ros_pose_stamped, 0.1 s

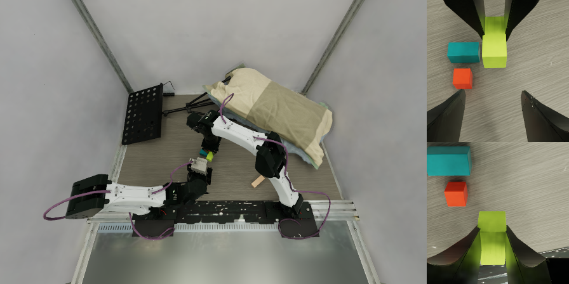R 255 41 108, 16 -7 -99, -34 -94 1, 24. L 178 71 113, 91 -32 -27, -33 -94 -1, 55. Camera -110 12 854, 49 2 -87, -1 -100 -3
right_pose: {position: {x: 0.2546, y: 0.0414, z: 0.1082}, orientation: {x: 0.982, y: -0.170, z: 0.084, w: 0.021}}
right_gripper: {position: 0.0237}
left_pose: {position: {x: 0.1784, y: 0.0715, z: 0.1134}, orientation: {x: 0.785, y: -0.138, z: 0.596, w: 0.098}}
left_gripper: {position: 0.0553}

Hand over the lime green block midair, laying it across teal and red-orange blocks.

right_pose: {position: {x: 0.2539, y: 0.0425, z: 0.1080}, orientation: {x: 0.982, y: -0.171, z: 0.080, w: 0.019}}
right_gripper: {position: 0.0000}
left_pose: {position: {x: 0.1932, y: 0.0642, z: 0.1133}, orientation: {x: 0.784, y: -0.141, z: 0.596, w: 0.099}}
left_gripper: {position: 0.0558}
